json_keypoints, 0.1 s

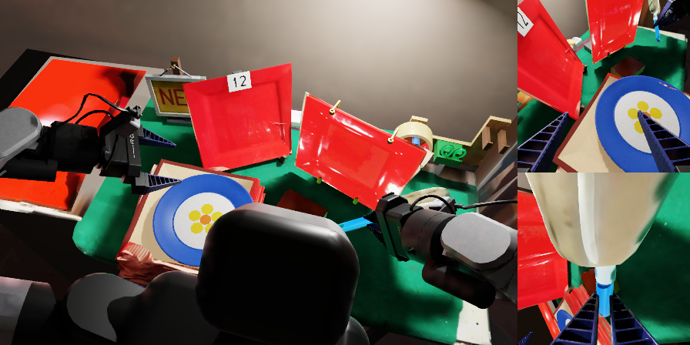R 333 -168 133, 54 37 -75, -57 -49 -66, 15. L 339 241 189, 41 -78 -47, -88 -47 0, 91. Camera -76 -40 843, 55 13 -83, 24 -97 0
{"right": {"points": [267.6, -213.0, 223.2, 342.5, -159.6, 144.3, 322.5, -176.8, 121.4]}, "left": {"points": [289.7, 334.9, 245.9, 290.1, 215.4, 189.2, 388.4, 267.6, 189.1]}}

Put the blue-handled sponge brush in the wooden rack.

{"right": {"points": [276.0, -230.7, 219.4, 349.6, -186.7, 135.0, 338.9, -197.8, 122.2]}, "left": {"points": [289.6, 335.0, 245.9, 289.9, 215.3, 189.2, 388.8, 268.0, 189.2]}}
